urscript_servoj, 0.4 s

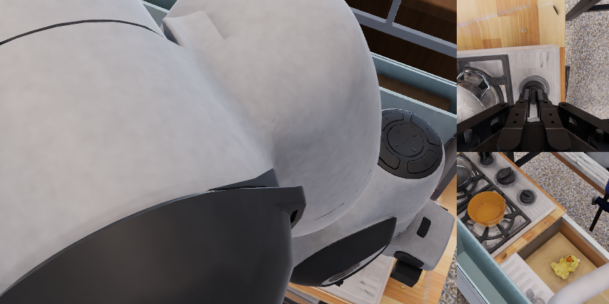R joints 22 -1 -58 -168 -3 167 16, 274 -191 37, 0 0 -100, -100 7 0, 8. Camera -10 -157 859, 39 18 -90, 41 -91 0
servoj([0.3774, -0.0180, -1.0052, -2.9258, -0.0572, 2.9225, 0.2824])
rq_move(230)

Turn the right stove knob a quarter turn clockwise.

servoj([0.3754, -0.0179, -1.0036, -2.9258, -0.0634, 2.9225, 0.2848])
rq_move(189)
